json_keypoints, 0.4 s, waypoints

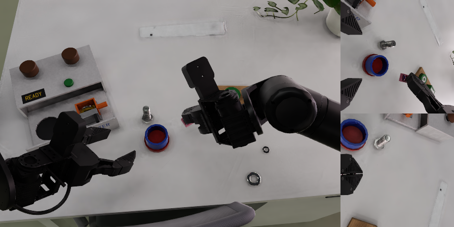R 500 -43 90, 48 25 -84, 45 -89 0, 1. L 420 135 112, 50 -51 -70, -71 -70 0, 80. Camera 147 37 767, 47 -4 -88, -8 -100 0
{"right": {"points": [442.6, -72.9, 191.4, 495.4, -34.1, 90.4, 505.0, -52.9, 90.3]}, "left": {"points": [359.8, 196.0, 196.1, 384.2, 100.2, 111.8, 455.1, 170.1, 111.7]}}

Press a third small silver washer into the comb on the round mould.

{"right": {"points": [393.6, -33.8, 195.9, 438.6, 13.6, 94.8, 450.8, -2.3, 94.7]}, "left": {"points": [359.6, 195.8, 196.2, 384.1, 100.1, 111.8, 455.0, 170.1, 111.8]}}
